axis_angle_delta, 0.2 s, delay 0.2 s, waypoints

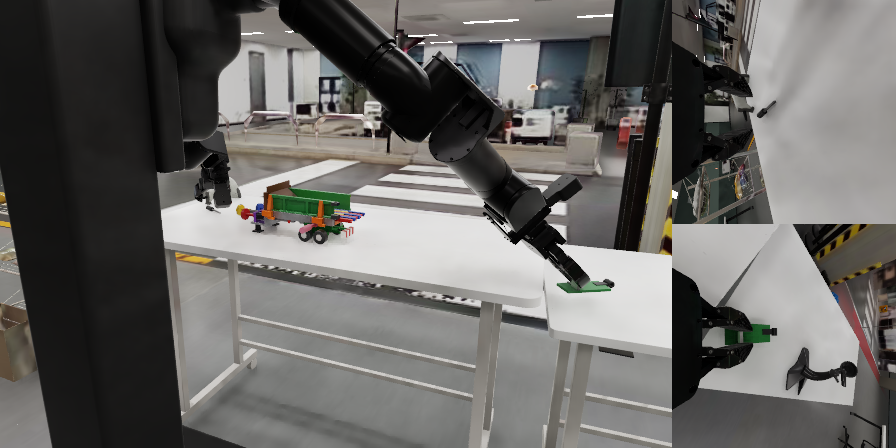R 353 -735 23, 34 -62 -70, -88 -48 0, 21. L 594 389 55, 52 56 -64, -73 68 0, 61. Camera -728 -628 412, 89 37 -27, 39 -92 0

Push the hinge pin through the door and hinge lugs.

right position: 0.1 0.1 0.1; rotation: 0.94 0.33 0.11 0.6; gripper: 0.0
left position: 0.3 0.2 -0.7; rotation: 0.16 0.67 0.72 0.1; gripper: 6.2
